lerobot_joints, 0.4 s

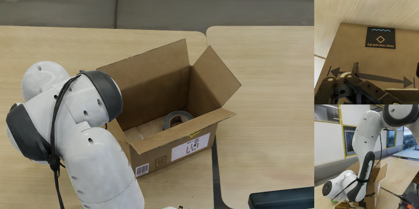R joints 37 32 2 -124 -52 125 138, 447 190 135, 22 -64 -74, 86 49 -17, 89. Camera -196 -58 1300, 57 5 -82, 9 -100 0
{"j1.pos": 36.9, "j2.pos": 31.5, "j3.pos": 1.8, "j4.pos": -124.0, "j5.pos": -52.3, "j6.pos": 124.9, "j7.pos": 137.8, "grip.pos": 100}

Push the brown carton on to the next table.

{"j1.pos": 37.9, "j2.pos": 38.8, "j3.pos": -0.2, "j4.pos": -119.8, "j5.pos": -55.6, "j6.pos": 125.5, "j7.pos": 140.7, "grip.pos": 100}
